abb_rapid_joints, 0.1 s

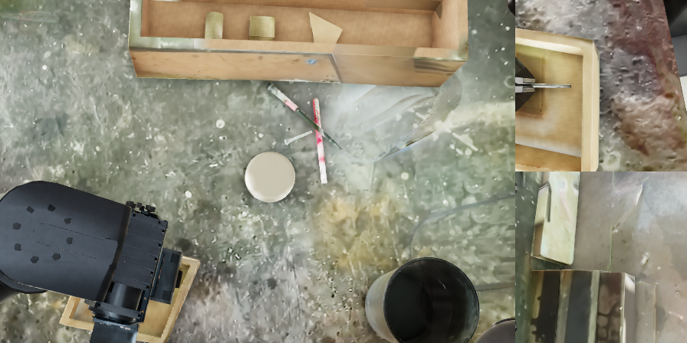R joints 0 -9 0 -117 -9 42 5, 565 -226 113, 95 16 -28, 16 -99 -2, 107. L joints -60 85 -91 -139 -46 -41 -65, 196 261 31, 1 0 -100, 23 97 0, 3. Camera 154 192 842, 20 -7 -98, -1 -100 7
T_ROB_R: MoveAbsJ [-0.4,-8.6,-0.4,-117.3,-9.3,42.2,5.1], vmax, fine, tool0;
T_ROB_R: g_MoveTo 106.6;
T_ROB_L: MoveAbsJ [-59.7,84.7,-91.1,-138.9,-45.7,-40.9,-65.0], vmax, fine, tool0;
T_ROB_L: g_MoveTo 2.9;

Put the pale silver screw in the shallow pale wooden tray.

T_ROB_L: MoveAbsJ [-59.3,84.5,-91.4,-138.8,-45.8,-40.7,-65.1], vmax, fine, tool0;
T_ROB_L: g_MoveTo 17.9;
